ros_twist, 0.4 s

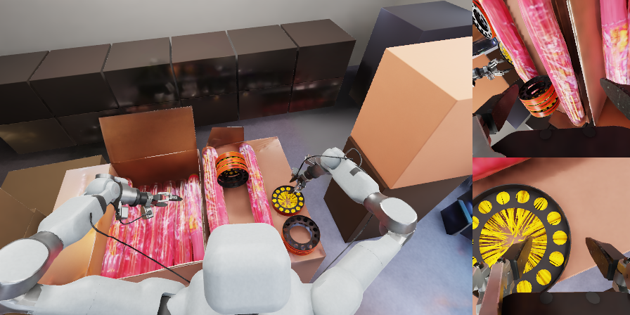R 585 -258 787, 13 46 -88, 97 -25 1, 72. L 418 283 955, 30 -64 -71, 15 77 -62, 100. Camera -117 3 1839, 66 1 -75, -2 -100 -3

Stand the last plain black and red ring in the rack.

right_twist: {linear: {x: 0.000, y: 0.000, z: -0.056}, angular: {x: 0.02, y: 0.00, z: 0.01}}
right_gripper: {position: 0.032}
left_twist: {linear: {x: 0.000, y: 0.000, z: 0.000}, angular: {x: 0.00, y: 0.00, z: 0.00}}
left_gripper: {position: 0.100}
